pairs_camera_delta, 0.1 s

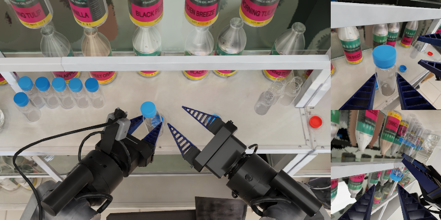R 28 17 863, -72 -63 29, -65 76 5, 45. L -30 25 917, 56 -60 57, 82 45 -34, 39. Camera 1013, 0 -38 -93

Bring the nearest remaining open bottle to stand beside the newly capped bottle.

R: position x=+29 y=-1 z=+0 rotation rx=+16.6 ry=+18.6 rz=-4.4 grip=+1 | L: position x=-30 y=+5 z=+9 rotation rx=+1.5 ry=-5.4 rz=-5.4 grip=-39
